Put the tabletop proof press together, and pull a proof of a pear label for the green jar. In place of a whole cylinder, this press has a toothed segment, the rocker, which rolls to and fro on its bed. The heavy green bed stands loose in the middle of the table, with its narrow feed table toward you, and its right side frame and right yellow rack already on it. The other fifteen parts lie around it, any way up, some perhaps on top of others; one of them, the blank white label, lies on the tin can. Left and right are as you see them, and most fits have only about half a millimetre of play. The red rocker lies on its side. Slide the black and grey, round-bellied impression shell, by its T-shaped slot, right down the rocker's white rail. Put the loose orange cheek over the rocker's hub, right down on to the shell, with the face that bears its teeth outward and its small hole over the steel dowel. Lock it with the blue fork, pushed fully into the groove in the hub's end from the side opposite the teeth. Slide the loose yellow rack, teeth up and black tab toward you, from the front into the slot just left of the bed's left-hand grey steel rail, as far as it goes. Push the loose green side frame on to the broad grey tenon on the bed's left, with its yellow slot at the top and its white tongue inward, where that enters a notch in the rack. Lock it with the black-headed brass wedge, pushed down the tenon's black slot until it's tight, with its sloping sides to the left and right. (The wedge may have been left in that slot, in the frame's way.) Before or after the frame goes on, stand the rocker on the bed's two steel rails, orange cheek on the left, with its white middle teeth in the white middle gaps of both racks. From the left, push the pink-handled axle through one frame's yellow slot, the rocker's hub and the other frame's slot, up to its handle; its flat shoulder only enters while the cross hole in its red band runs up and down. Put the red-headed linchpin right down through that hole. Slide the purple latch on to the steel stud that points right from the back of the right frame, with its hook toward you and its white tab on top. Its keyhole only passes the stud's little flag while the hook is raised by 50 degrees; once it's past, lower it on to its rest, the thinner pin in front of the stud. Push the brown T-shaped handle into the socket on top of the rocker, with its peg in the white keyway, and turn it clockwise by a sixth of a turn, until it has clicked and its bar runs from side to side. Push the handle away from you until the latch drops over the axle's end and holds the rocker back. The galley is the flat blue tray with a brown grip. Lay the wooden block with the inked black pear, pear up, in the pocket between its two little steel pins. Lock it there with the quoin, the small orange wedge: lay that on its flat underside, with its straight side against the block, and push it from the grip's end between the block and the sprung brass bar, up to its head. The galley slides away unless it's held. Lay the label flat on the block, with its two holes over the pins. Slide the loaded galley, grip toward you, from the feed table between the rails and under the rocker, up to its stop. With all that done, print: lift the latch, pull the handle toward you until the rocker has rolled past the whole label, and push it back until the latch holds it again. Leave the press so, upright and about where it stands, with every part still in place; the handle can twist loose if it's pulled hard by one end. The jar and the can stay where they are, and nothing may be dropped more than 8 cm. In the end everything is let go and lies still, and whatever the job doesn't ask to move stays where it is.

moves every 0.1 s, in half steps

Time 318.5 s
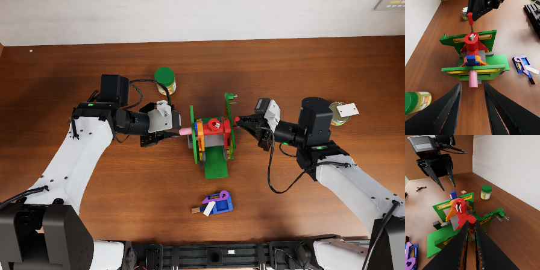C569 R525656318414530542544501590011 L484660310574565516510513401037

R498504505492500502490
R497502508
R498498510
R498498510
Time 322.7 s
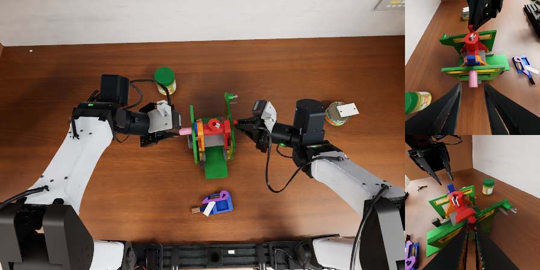C569 R524662319414532540544508589011 L484660310574565516510513401037

R502504499
hold
hold
hold
hold
R503500501
R503498501
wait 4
R500498500500500500514
R500498500500500500514
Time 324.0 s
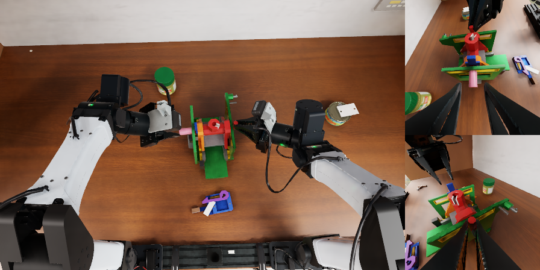C569 R524663318414533540544508589018 L484660310574565516510513401037

R500498500500500500511
hold
hold
hold
R503494501 L506496488499500503500
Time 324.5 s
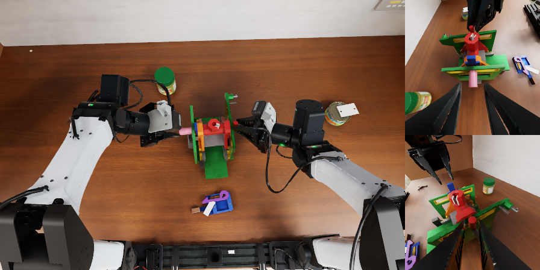C569 R524663318414533539544508589023 L484660310574565516510512401037

R504492498 L512494479498498505500
R512486497 L523488456494496510500
R516478497 L534474437495494513500
R514476498 L527470450499494512500
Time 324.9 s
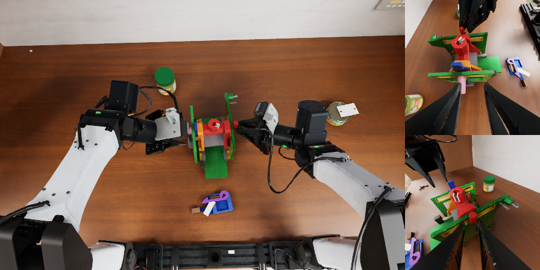C569 R526663317414534539545511589023 L489659303572569513509510401037

R518472496507498501500 L525478446495490513500
R523472493506498499500 L528492438490490516500
R527468496509498500500 L534494431488490517500
R524462500512498501500 L531504434491488518500
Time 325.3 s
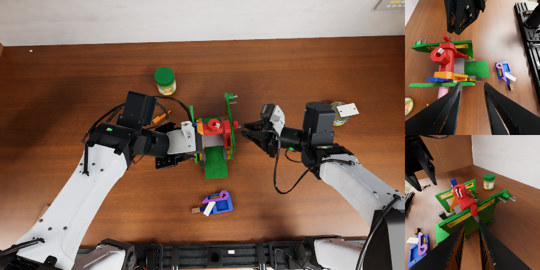C569 R530663314415536538545513588023 L495658292567574510508506401037

R522462500512498501500 L527520436491486518500
R519462502513498500500 L524528442492486517500
R516464506513498500500 L521536450494484516500
R512466507513498500500 L519544456496484515500
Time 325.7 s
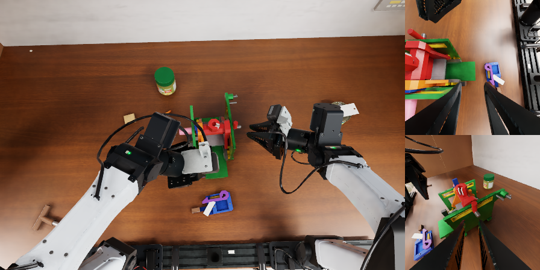C569 R533661313415536538545514588023 L501664281560579507510502400037

R510468506512498501500 L519552456494484516500
R506470508512498501500 L510534473496486511500
R502470510512498501500 L511534477498486510500
R501472511511500499500 L516536477502488508500
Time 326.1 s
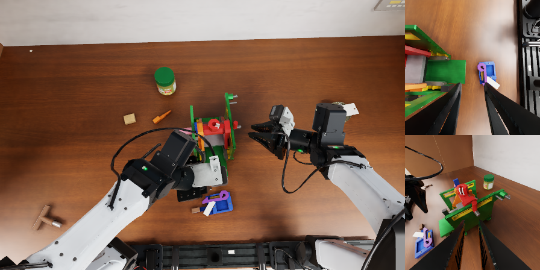C569 R534661313414535537544513589023 L505673275556583506513499401037

R501474511509500500500 L519542469498490510500
R501474511509500500500 L510532480498490510500
R502476513509500500500 L508528489499490507500
R502480508507500501500 L508530494501490506500
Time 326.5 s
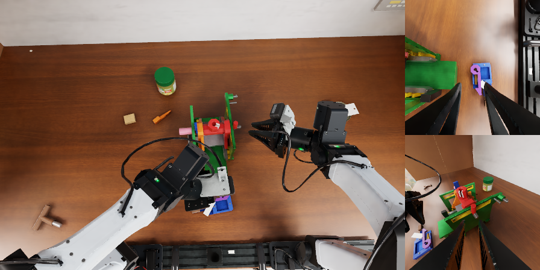C569 R534658314414534538544510589023 L508678270553584506514498401037

R502488504 L507530492499492507500
R501494502 L506526495499494507500
R502496504 L504520500501494506500
L504516500503494505500
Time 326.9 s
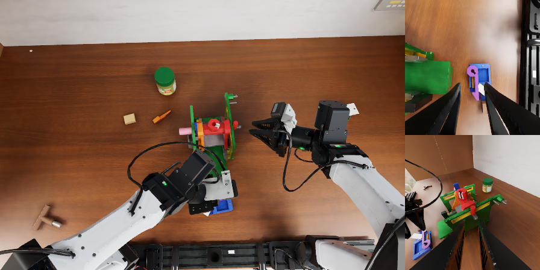C569 R534657314414533539544509589023 L510682269551586505516497401037

L503516501502496504500
L504516503
L504518505
L504512503
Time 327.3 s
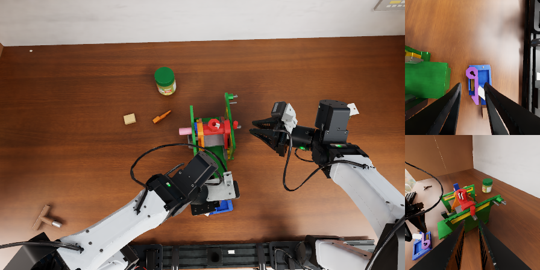C569 R534657314414533539544509589023 L511685268551586505516496401037

L500506504
L497502504
L498500505
L498500505
L498500505
